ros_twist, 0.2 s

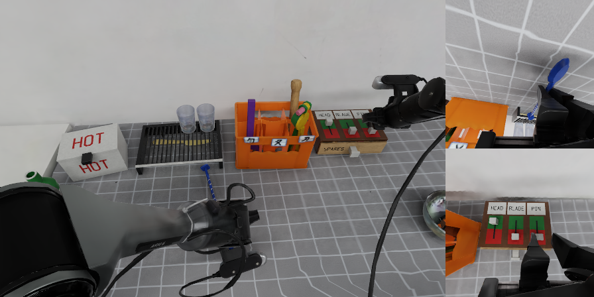R 522 -358 100, 57 0 -82, 0 -100 -1, 34. L 280 54 25, 43 10 -90, -26 97 -2, 6. Camera 11 35 589, 66 2 -75, 0 -100 -3

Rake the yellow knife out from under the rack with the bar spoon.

right_twist: {linear: {x: 0.000, y: 0.000, z: 0.000}, angular: {x: 0.00, y: 0.00, z: 0.00}}
right_gripper: {position: 0.034}
left_twist: {linear: {x: 0.000, y: 0.000, z: 0.000}, angular: {x: 0.00, y: 0.00, z: 0.00}}
left_gripper: {position: 0.000}
